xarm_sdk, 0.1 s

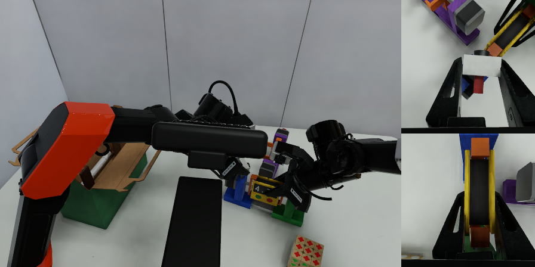R 284 -155 83, 20 67 -72, 96 -27 2, 24. L 300 -70 132, 32 -64 -69, -88 -47 2, 34. Camera -154 -37 593, 77 10 -63, 13 -99 0
right.set_servo_cartesian([283.6, -154.7, 82.8, 178.6, -44.2, 75.1])
right.set_gripper_position(216)
left.set_servo_cartesian([299.6, -70.3, 131.9, 178.0, -46.0, -60.5])
left.set_gripper_position(307)

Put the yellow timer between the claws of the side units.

right.set_servo_cartesian([281.5, -157.9, 84.0, 178.6, -44.4, 75.0])
right.set_gripper_position(116)
left.set_servo_cartesian([296.1, -80.1, 130.8, 176.5, -46.7, -60.1])
left.set_gripper_position(0)
